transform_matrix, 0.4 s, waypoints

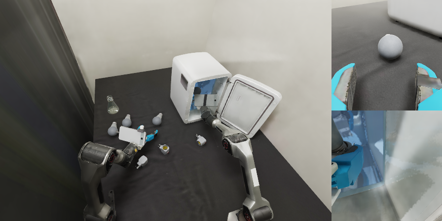R 750 -196 66, 95 -4 -32, -4 -100 0, 35. L 470 148 53, 89 -36 -29, -37 -93 0, 85. Camera -130 76 869, 68 -3 -73, -2 -100 3
right matrix: 0.320 -0.043 0.947 0.750 -0.018 -0.999 -0.039 -0.196 0.947 -0.005 -0.320 0.066; gripper: 0.035
left matrix: 0.271 -0.373 0.887 0.470 -0.109 -0.928 -0.356 0.148 0.956 0.000 -0.293 0.053; gripper: 0.085

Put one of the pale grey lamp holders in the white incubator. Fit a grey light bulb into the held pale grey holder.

right matrix: 0.328 -0.039 0.944 0.750 -0.017 -0.999 -0.036 -0.197 0.945 -0.004 -0.328 0.054; gripper: 0.053
left matrix: 0.273 -0.373 0.887 0.470 -0.110 -0.928 -0.356 0.148 0.956 0.000 -0.294 0.053; gripper: 0.086
